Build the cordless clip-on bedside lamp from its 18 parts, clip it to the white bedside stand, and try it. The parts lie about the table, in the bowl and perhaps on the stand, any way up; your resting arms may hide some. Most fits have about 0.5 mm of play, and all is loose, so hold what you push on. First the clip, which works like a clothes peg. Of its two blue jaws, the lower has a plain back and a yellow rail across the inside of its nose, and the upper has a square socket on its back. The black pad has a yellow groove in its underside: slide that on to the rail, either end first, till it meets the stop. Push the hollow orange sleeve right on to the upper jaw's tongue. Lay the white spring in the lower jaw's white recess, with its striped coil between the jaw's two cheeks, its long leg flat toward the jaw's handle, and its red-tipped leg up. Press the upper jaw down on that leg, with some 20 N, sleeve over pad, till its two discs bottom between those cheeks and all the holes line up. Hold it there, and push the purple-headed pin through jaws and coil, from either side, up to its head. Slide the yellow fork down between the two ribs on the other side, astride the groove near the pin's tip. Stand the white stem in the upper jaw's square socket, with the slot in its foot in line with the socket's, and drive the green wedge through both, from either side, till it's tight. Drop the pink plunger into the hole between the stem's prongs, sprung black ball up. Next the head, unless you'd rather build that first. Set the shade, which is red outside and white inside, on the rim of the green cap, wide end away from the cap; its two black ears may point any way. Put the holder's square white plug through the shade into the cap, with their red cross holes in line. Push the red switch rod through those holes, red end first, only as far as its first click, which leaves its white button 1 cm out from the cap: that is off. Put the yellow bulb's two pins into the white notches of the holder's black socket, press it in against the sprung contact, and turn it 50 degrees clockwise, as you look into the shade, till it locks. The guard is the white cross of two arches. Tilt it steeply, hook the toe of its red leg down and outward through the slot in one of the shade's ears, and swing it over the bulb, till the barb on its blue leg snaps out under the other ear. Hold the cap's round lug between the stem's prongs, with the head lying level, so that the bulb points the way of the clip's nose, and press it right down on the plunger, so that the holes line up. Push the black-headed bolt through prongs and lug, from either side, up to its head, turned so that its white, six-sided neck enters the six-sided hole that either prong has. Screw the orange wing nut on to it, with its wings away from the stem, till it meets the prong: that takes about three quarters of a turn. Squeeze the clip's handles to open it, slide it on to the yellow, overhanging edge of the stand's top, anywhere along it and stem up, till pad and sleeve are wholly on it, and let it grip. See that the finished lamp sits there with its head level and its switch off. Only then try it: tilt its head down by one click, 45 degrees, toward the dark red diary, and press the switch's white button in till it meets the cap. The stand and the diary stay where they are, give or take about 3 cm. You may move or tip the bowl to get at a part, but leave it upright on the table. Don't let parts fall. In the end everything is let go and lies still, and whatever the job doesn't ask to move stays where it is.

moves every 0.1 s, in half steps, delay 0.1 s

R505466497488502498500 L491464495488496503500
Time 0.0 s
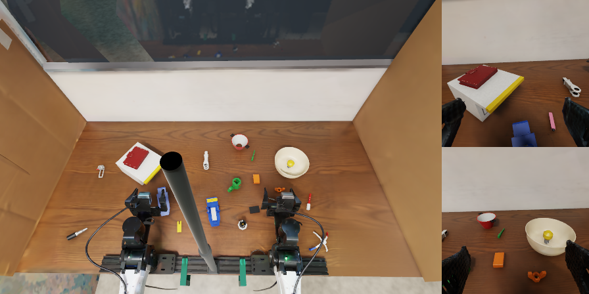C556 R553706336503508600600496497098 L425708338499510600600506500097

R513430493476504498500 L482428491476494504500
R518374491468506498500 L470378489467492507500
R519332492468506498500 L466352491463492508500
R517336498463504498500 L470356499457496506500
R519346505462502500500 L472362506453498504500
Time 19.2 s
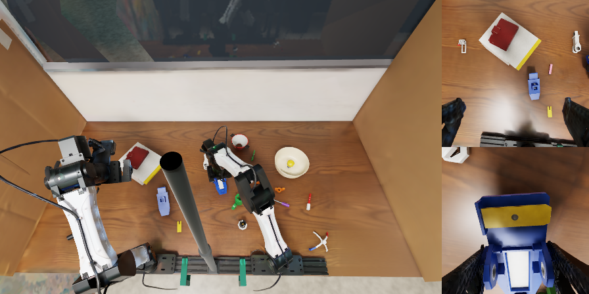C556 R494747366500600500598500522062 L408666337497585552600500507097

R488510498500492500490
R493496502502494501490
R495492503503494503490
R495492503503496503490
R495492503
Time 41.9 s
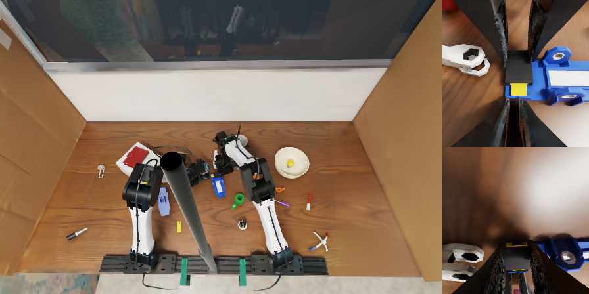C556 R494752377476597491528498404029 L481753374579558521527499404009

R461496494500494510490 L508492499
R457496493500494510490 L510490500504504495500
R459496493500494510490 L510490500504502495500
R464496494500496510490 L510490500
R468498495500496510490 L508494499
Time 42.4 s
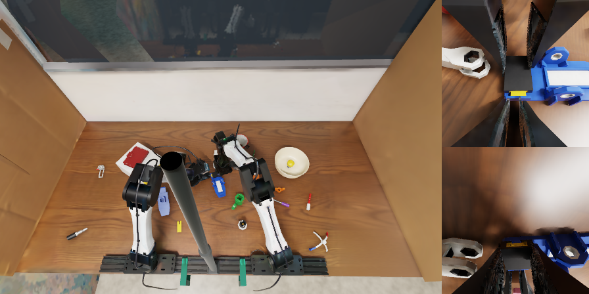C556 R493752376475596492529499404029 L481752375579557522526500404009

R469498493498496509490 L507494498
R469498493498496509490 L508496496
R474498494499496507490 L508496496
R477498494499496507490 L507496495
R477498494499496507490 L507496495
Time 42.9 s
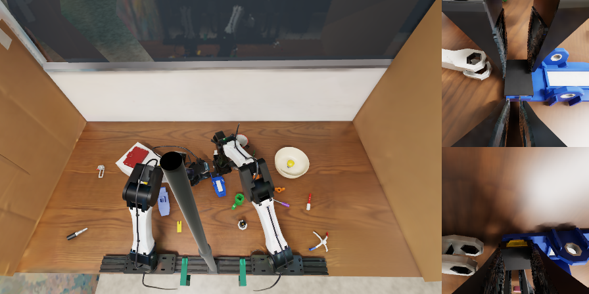C556 R492752377474596492529500404029 L481752375579557522527500404009

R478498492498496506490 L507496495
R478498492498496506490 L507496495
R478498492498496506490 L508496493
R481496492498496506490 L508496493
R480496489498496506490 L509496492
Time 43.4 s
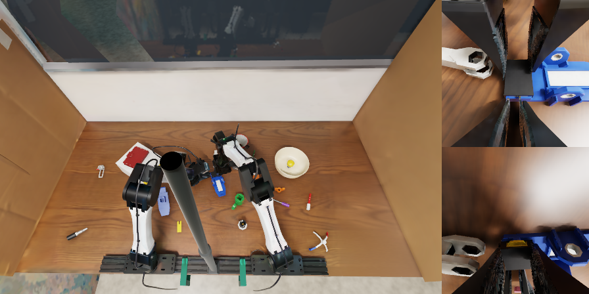C556 R491752377474596492529500404029 L481752376579557523528500404009

R480496489498496506490 L509496492
R487498494499498504490 L505496497
R496498499499500502490 L502498501501500498500
R500500500 L499500502
R503500500501500498490 L497502500499500502500
R503502497498500499514 L470490483494498501500
R503502497498500499509 L440476470493496502500
R522462505500502500507 L429436499499490502500
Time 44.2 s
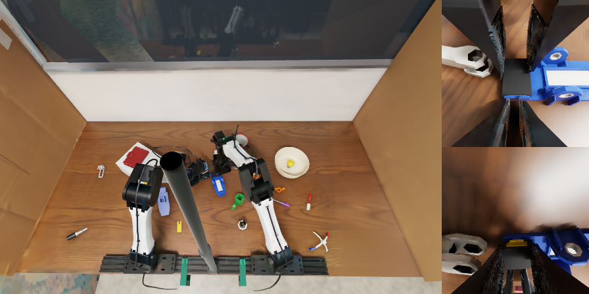C556 R490752377473596492529500404034 L480752374579558522528498404009

R552424519504506498500 L426394551513484503500
R552414519509504492500 L416378579513476506500
R545410518516498490500 L401376588511470509500
R539430490527486473500 L378388584506462512529
R540454466535478459500 L365400582503458515529
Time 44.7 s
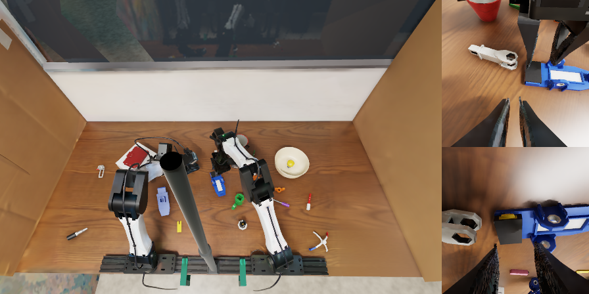C556 R490742375472595489531499405038 L464733382575559530541495409023

R541470433550464438500 L356424574496454517514
R542482419560456422500 L348440568492452517500
R551486420570452413500 L339446560491452518500
R559484432577452408500 L332450555491452518500
R568488441582454404500 L328464544489450517500
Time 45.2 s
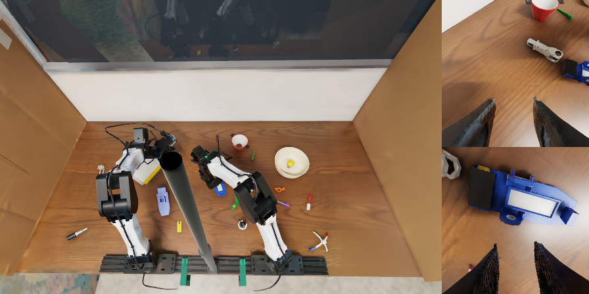C556 R483741355502598520564514424038 L437719394560566545564493424037

R568488450586456405500 L324480533487450516500
R569496453588454404500 L321496518483448515500
R566500456589454402500 L318500510483448515500
R546488475585462420500 L316506499482448513500
R526482493580470436500 L317512489482450513500
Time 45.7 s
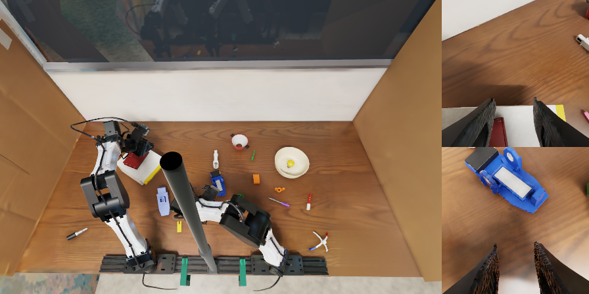C556 R482748336526571566592504460038 L405714399541573555585493447037

R530472514561484456500 L318522477480450512500
R541464525543496468500 L320530466480450512500
R544464528532502477500 L324538454480450512500
R545472524523504480500 L328546446480450509500
R544478522521504481500 L341572429475452506500
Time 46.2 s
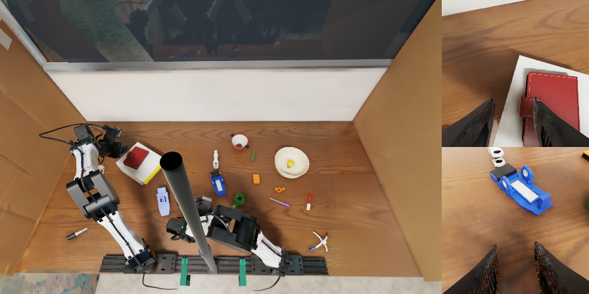C556 R481747336526554580595500469038 L373718394520579558597493475037

R545480521519504482500 L354596414470452502500
R536482516515502484500 L363604408470454502500
R526484516512502489500 L372608407473456502500
R514484514509502495500 L397602420478464502500
R508488506505500497500 L423594430480472502500
